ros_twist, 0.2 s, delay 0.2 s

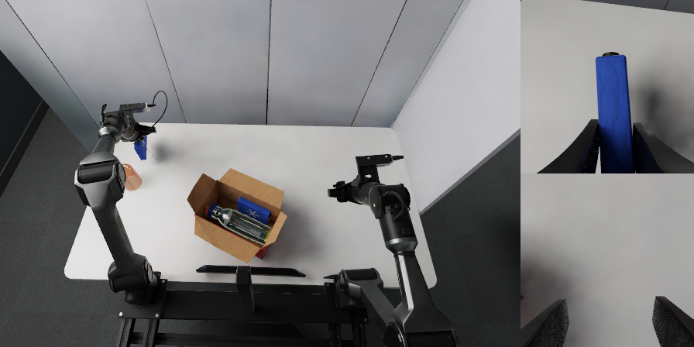R 228 -290 263, 55 3 -83, 7 -100 1, 60. L 518 431 109, 43 11 -89, 22 -98 -2, 21. Camera -158 -40 978, 51 1 -86, 2 -100 0

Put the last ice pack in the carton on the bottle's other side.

right_twist: {linear: {x: 0.000, y: 0.000, z: 0.000}, angular: {x: 0.00, y: 0.00, z: 0.00}}
right_gripper: {position: 0.060}
left_twist: {linear: {x: -0.096, y: -0.071, z: 0.041}, angular: {x: 0.03, y: 0.07, z: -0.33}}
left_gripper: {position: 0.010}
